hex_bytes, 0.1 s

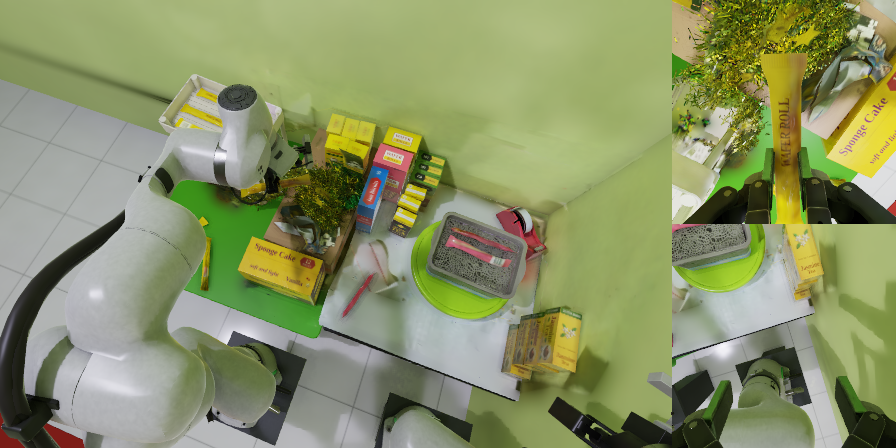R 386 627 -94, 15 97 21, 82 0 -57, 91. L -159 844 436, 4 100 2, 19 2 -98, 24. Camera 1134, 0 93 36, 100 0 0

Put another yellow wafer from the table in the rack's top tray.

80080080080080080000078C7707D280480485DBD4
